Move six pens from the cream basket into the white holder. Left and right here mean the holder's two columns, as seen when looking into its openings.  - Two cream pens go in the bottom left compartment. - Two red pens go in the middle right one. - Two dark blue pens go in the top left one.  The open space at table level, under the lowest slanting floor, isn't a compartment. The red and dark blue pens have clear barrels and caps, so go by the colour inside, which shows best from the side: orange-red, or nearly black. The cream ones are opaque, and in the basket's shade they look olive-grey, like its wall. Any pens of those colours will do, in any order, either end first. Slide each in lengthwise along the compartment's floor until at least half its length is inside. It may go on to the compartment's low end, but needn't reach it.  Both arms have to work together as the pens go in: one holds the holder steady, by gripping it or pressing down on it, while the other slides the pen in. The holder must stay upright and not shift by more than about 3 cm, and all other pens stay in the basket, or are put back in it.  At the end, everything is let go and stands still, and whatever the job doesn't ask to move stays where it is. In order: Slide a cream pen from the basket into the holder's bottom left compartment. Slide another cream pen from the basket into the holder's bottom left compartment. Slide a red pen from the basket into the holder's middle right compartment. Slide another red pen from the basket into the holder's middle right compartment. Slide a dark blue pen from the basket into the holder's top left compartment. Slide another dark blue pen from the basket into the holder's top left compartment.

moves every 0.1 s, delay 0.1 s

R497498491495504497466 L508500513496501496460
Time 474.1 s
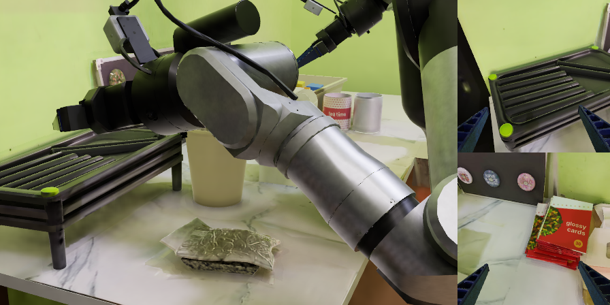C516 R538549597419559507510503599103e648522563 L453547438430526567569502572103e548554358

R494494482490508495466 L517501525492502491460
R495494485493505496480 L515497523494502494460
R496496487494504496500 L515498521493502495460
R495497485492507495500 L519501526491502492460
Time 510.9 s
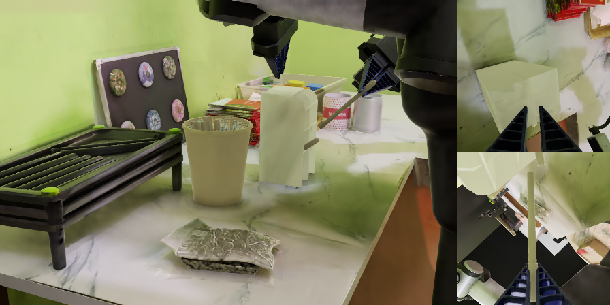C516 R563551514436545438567572484008e667497549 L528547535508585552547450573016e503496438

R503509505500500504493 L504510503
R502507504500500504493 L504509502
R502506504500500503493 L504508502
R503505503500500503493 L503507502
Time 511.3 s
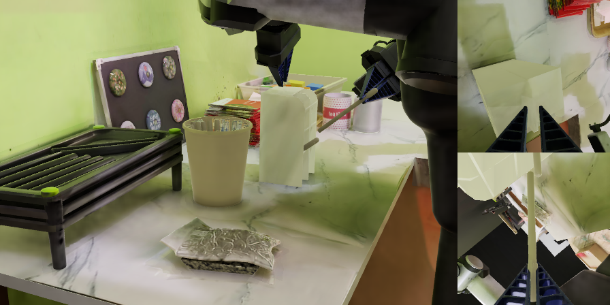C516 R564554515434542438563576484008e668500548 L529550536508585552547450573016e503497439

R502505503501500503493 L503507502
R502505503501500503493 L503507501
R502504503 L502505501
R501502502 L502505499
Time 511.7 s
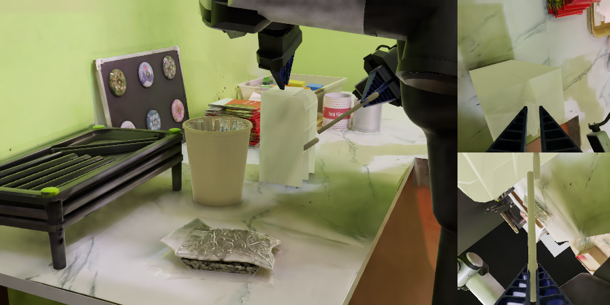C516 R565556516432539438560579484008e669502548 L530551537508584553547450573015e503498440

L502505499
L501505499
L501505499
L501505498
L501505498
L501505498
L501504498
R491508504 L501504498
R482516507 L501504498
R478520509 L501504498
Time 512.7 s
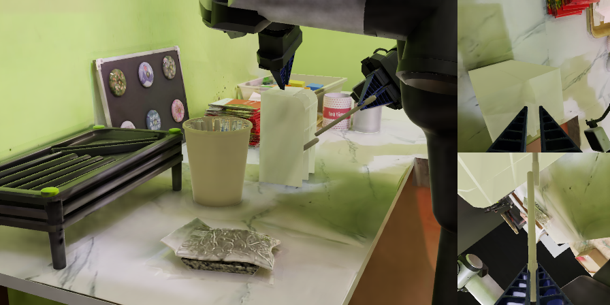C516 R561559518432539438560579485008e665504551 L530551537508584553547450573015e503498440

R478521510 L501504498
R477523510 L501504498
R477523510 L501504498
R477523510 L501504498
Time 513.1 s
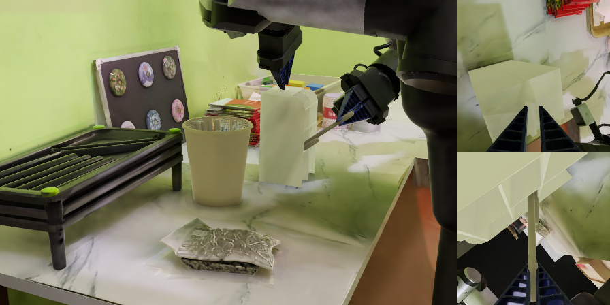C516 R552568522432539438560579484008e655509560 L530551537508584553547450573015e503498440

R477523510 L501504498
R483517507 L501504498
R488510505 L501504498
R494506503 L501504498
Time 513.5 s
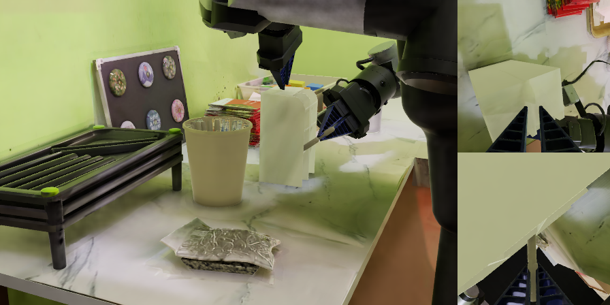C516 R545575525432540438560579485008e649516563 L530551537508584553547450573015e503498440

R496503501 L501504498
R499501500500500499514 L501504498
R499500500500500499511 L501504498
R500500501500500500507 L501504498
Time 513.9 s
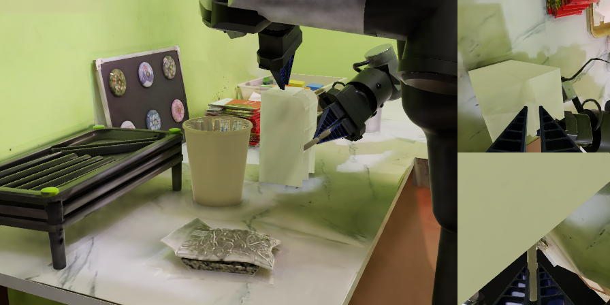C516 R544576525432540438560578485018e648518564 L530551537508584553547450573015e503498440

L501504498
L501504498
L501504498
R504498503 L501504498
R508495507 L501504498
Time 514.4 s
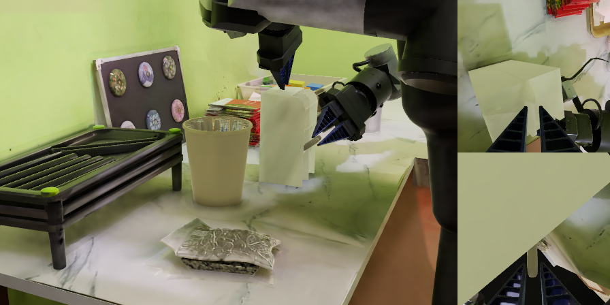C516 R544576525432539438560579484018e648517564 L530551537508584553547450573015e503498440

R510495509 L501500498
R510495510 L500495497
R513491511500500499510 L496487490496508503507
R516487512500500499510 L491480486495515506507
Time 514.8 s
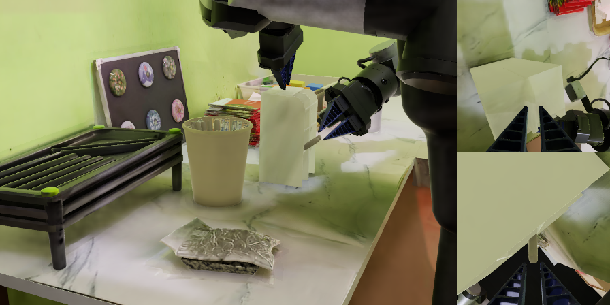C516 R549573529432539438560578484021e651513563 L530550534510586549552453571018e503497440

R518484512501500500505 L486484485495516506500
R519482511e516487490 L485493483495517505500
R520482510e517492488 L482499481495516505500
R519481511 L481501479494516505500
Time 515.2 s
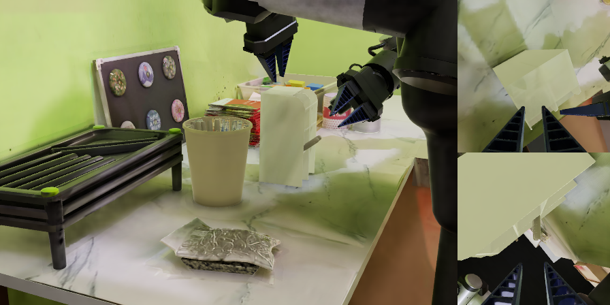C516 R556565533432540438560578485027e655507560 L524546527513591540573464558021e504494440

R511489507 L481502477494516505500
R503497503 L481501478494516506500
L481501478494517506500
Re503506497 L482501478495517505500
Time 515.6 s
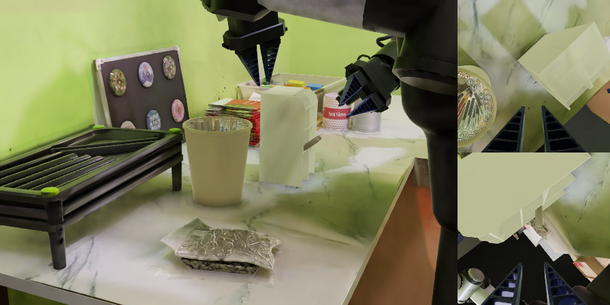C516 R559563535432540438560578485027e658506558 L516547517514595527588475539021e503493439

Re503507497 L481502477494516505500
L481502477494516506500
L482502477494517506500
L481502477494517506500
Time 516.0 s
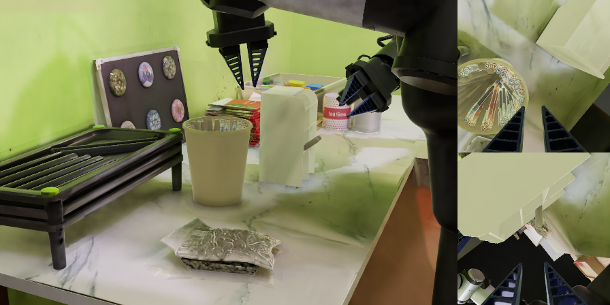C516 R559563535432540438560578485027e659507557 L509547507512598516597485517021e503492438

L480502478494516506500
L481502478494516506500e500488493
L489501487497509503500e501486494
L490504489497508504500
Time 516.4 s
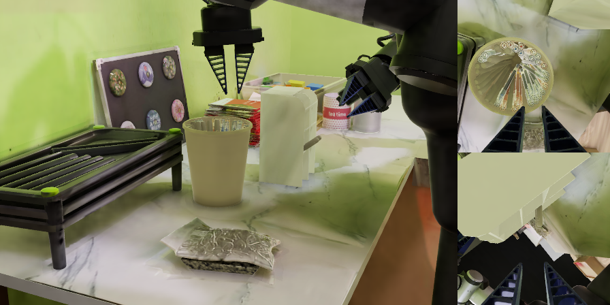C516 R559563535432540438560578485027e659507557 L502548499508599507600492497021e503489436

L490507488496512504500
L491507488496511504500
L495508492497508503500
L497510495497506502500e502493499
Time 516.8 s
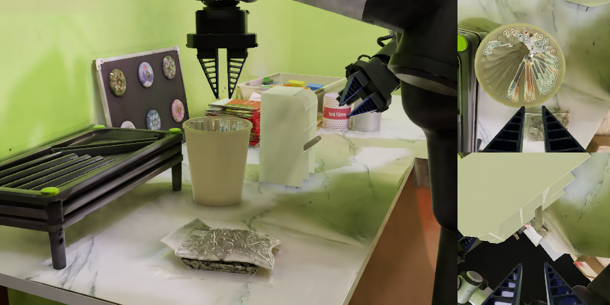C516 R559563535432540438560578485027e659507557 L499551495503600501598497483021e503488435

L498509496498505502500e503491500
L496506497498504503500
L498506497498505501500
L499507498499505501500
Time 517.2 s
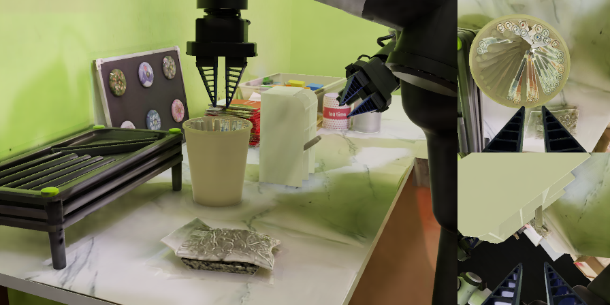C516 R559563535432540438560578485027e659508557 L498554494501600498597498475021e504486435

L498507497499504502500
L499506498499503501500e502495500
L499503499e502494501
L498499500
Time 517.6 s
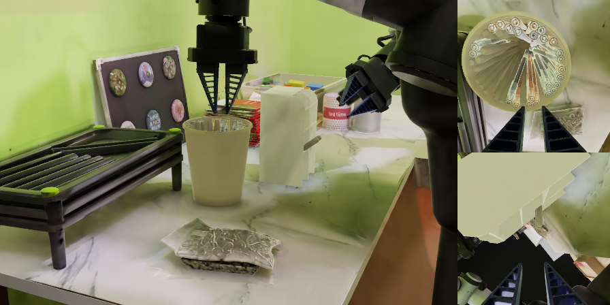C516 R559563535432540438560578485027e659508557 L498556493500600497596499472021e504486435

hold
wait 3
L499506498
L499512497
L498515496
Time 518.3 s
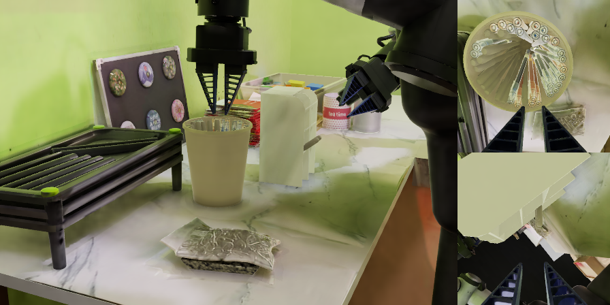C516 R559563535432540438560578485027e659508557 L497558493500600497596500472021e503486435

L499515497
L499513498
L500511498
L499509498
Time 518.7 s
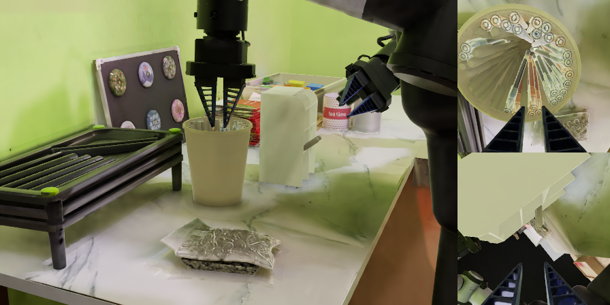C516 R559563535432540438560578485027e659507557 L497563493500600497596499472021e502488434

L499509498
R493494497499502497500 L499507498
R486488494499504494500 L500504498
R480483489500504492500 L499502499500500501479
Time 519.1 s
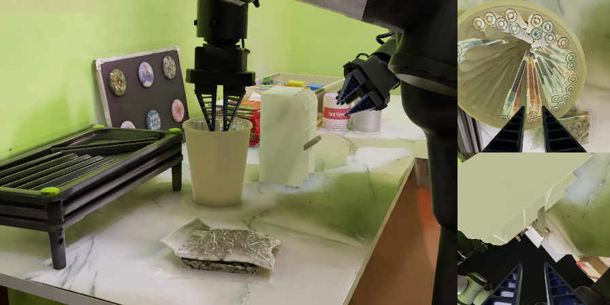C516 R556560535432542440563575482027e658505558 L497565492500600497596499471021e502489434

R476480487500504491500 L499501499500500500479
R475479485500504491500 L500488500499499500491
R475479485500505491500 L500475500499497500493e505485502
R475479485500505491500 L499468503500491499493
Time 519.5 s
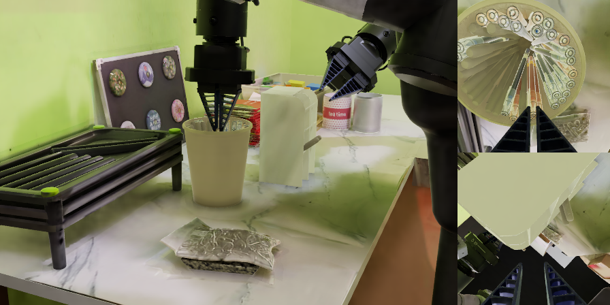C516 R546552530434551445571565475027e653496561 L497561492500600496596499473008e503488434

R475479486500504491500 L497469502500484498493
R474479486500504491500 L498470503500482498493
R474479486500504491500 L499470505500483498493
R474479486500504491500 L500466506503484499493
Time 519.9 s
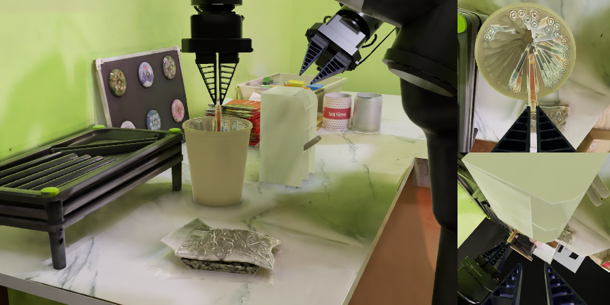C516 R535543525438560450578554468027e643487564 L497549493504600496600496497008e506482435

R473478487501505491500 L502462507506484499493
R475478488501504492500 L504461508508487499493
R478480488500503493500 L505464509509489500493
R483487492500503494500 L504473507507492501493
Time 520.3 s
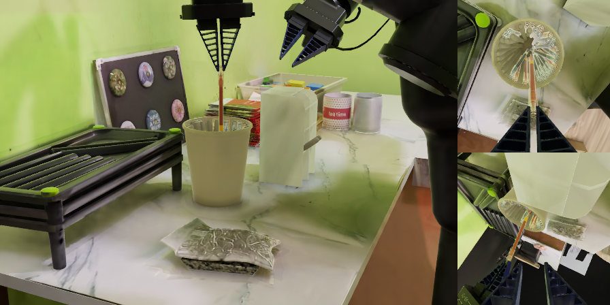C516 R525535520443568454582543462027e630479566 L498534496505600507598494518008e507476433

R480485491501503493500 L511479514509492501493
R476481489500505491500 L518481520511489500493
R480482490500503494500 L518488518509492500493
R488489494500502496500 L513497513505495501493e497504500
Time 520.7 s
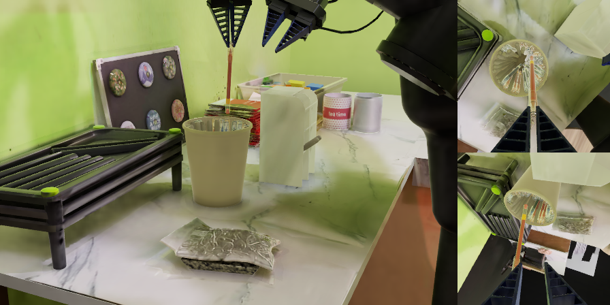C516 R517528516448574457584534457027e620472564 L504527503502598521595492530008e508473430

R492494497500502497500 L510500510503496501493e496508502
R493495496 L510501508503498499493
R494496497500501498500 L507501507503498500493
R496497497 L505501506
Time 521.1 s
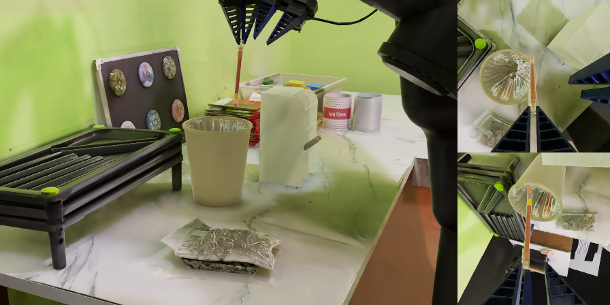C516 R514526515450575458584531455027e615469563 L507527506500597525593491535008e507474430

R496497497500500498500 L505500505502499500493
R496498497 L505499505502498500493
R496497497500501498500 L505499505502498500493e497507502
R497498497 L503500504e497508503
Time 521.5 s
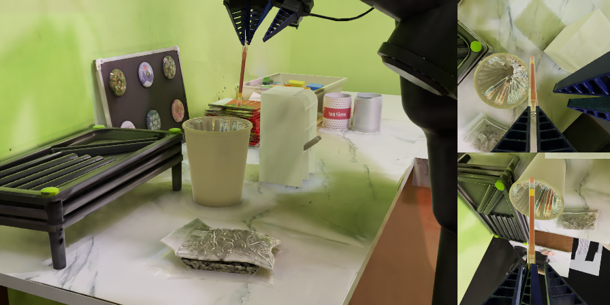C516 R513525514451577459584529454027e613467562 L509526509499596528592490537008e507474431

R498499498 L503501501
hold
hold
hold
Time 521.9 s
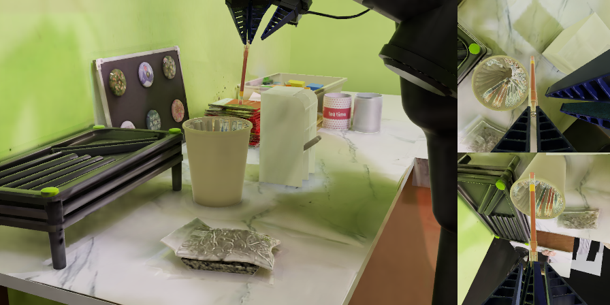C516 R512524514451577459584528454027e611467561 L509527509500596528592490537008e507476431

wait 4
R496508496
R491516492
R489520491499500499500
R489520492
R492515494
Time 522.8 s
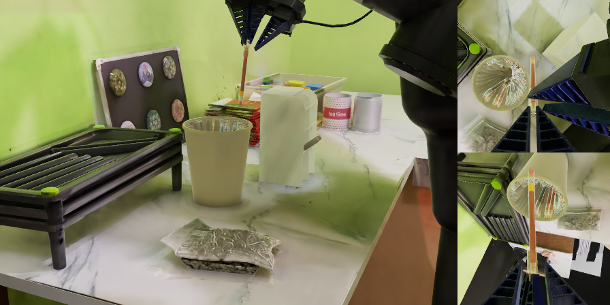C516 R508531510452577458584528454027e607466560 L509527509500596528592490537008e507476431

R495510496
R498505499500501500472
R500503500500501500472
R500501500500500500486
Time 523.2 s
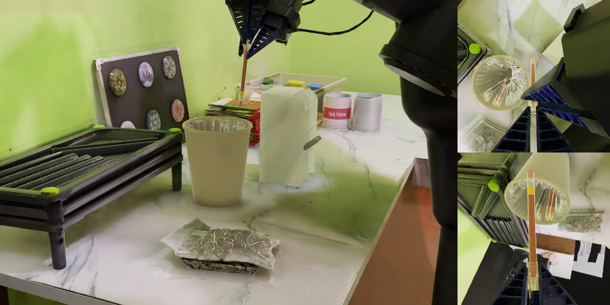C516 R507533509451577458584528453008e604466560 L509527509500596528592490537008e507476431

R500500500500500500492
R500500501500500500492
R500500501500500500492
L500500500500499500514
L500500500500499500507
hold
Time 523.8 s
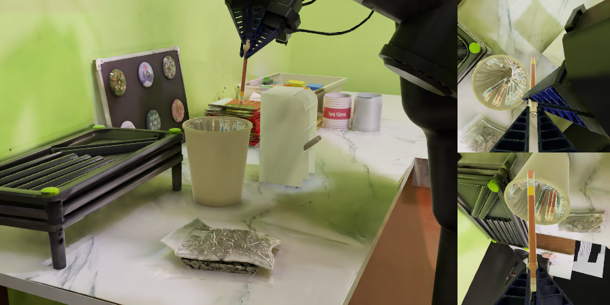C516 R507533509452577458584528453008e604466560 L509527509499596528592490537016e507476431

hold
hold
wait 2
R500502501 L500491497
R500504501 L500481495
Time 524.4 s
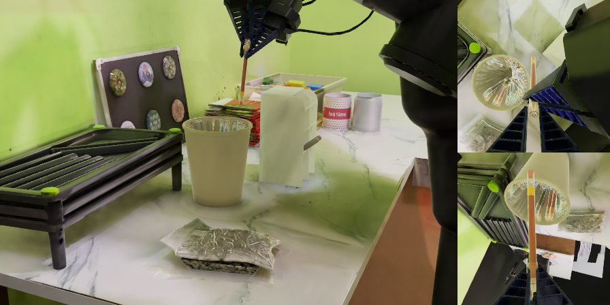C516 R507534509452577458584528453008e606467561 L510526508500596527592490537015e507475431

R514505499499497504492 L499481496e501498500
R529506497498493507492 L500488497e500501501
R524506497499495504492 L501496499
R524505495499495504492 L503503504501501500500
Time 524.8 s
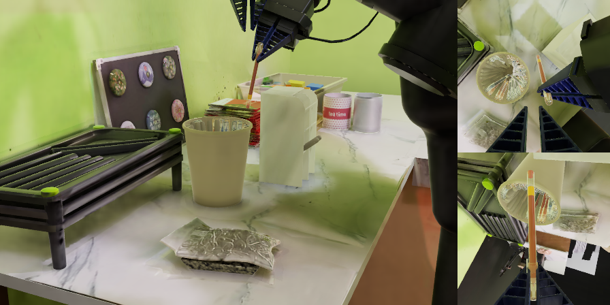C516 R514535509449573454585532458008e613471564 L510521507499596528592490537015e507475431

R531504493498493507492 L506508509503503500500
R533505493498493506492 L508510511503503500500
R534506492498493506492 L510513514504503500500
R535506493498493507492 L513516517505504500500
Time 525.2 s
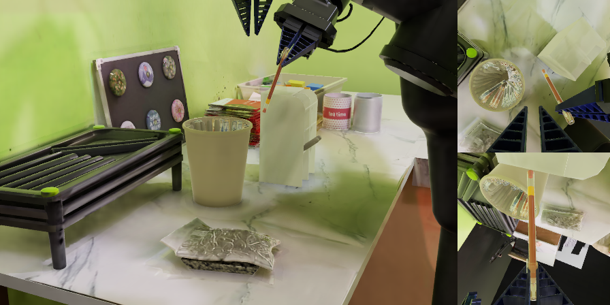C516 R527537507447567447585541467008e626477566 L513524512500594533594488533015e506477432

R534507493498494506492 L513517516505505500500
R535507495499493506492 L513517517505505500500
R536507496499493507492 L514518518505504500500e496519509
R534506497498494507492 L514518518505504500500e496520509
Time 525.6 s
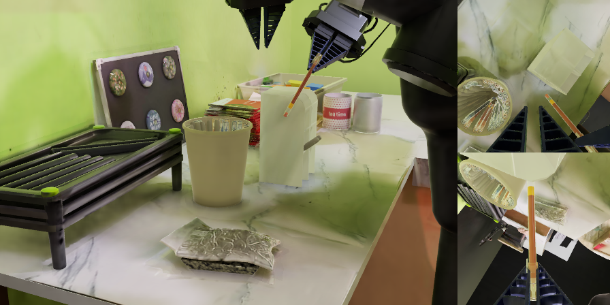C516 R541539505446560441583550475008e642486564 L518531520502592540596487526015e505481433

R534506500499494507492 L515517518505505499500
R534507505500494508492 L514517518505505500500
R532507506500494509492 L513518517505505500500
R529507512501495509492 L513519516505504500500
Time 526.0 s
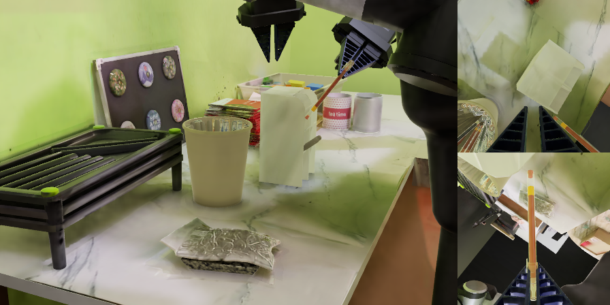C516 R555541507444553436578561483008e657496557 L524538528506588547597484518015e504488437

R526506519502497509492 L513520516505504500500
R522506521502498509492 L513519514504504500500
R513504512501499505492 L507513508502503500500
R507503512502500504492 L505511504
